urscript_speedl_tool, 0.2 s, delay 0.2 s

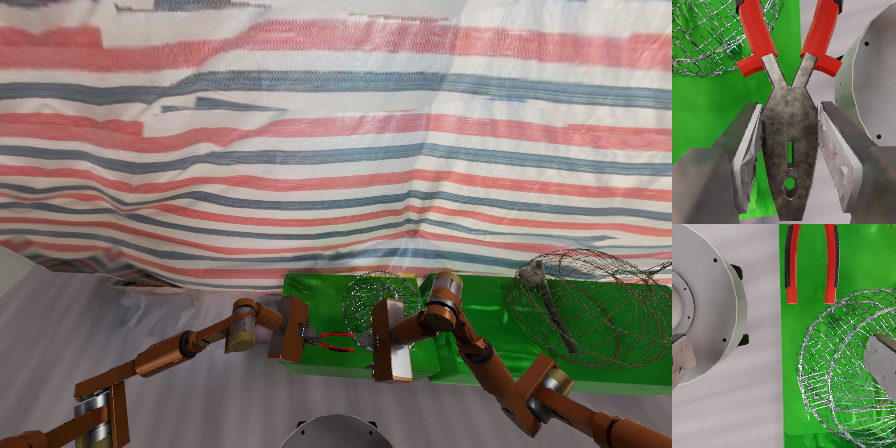R 85 640 116, -30 95 2, 8 0 100, 78. L -79 743 160, 47 88 -4, -8 0 -100, 22. Base. Camera 998, 0 76 65, 100 0 0

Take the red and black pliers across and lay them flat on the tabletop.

speedl(in_tool([-0.002, 0.001, 0.001, 0.00, 0.00, 0.00]), a=5) # right
rq_move(22) # right
speedl(in_tool([0.000, 0.000, 0.000, 0.00, 0.00, 0.00]), a=5) # left
rq_move(234) # left
set_base([0.000, 0.000, 0.00])
